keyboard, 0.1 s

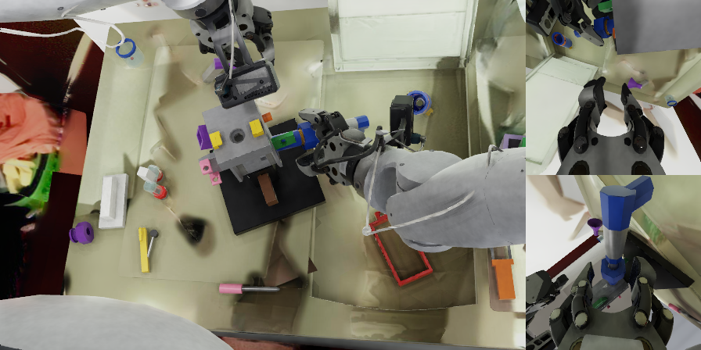R -113 772 343, -64 46 62, -4 78 -62, 64. L -166 650 408, 16 99 0, -97 16 -18, 24. Camera 847, -21 92 34, 97 23 0

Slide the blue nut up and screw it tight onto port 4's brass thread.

R> x7
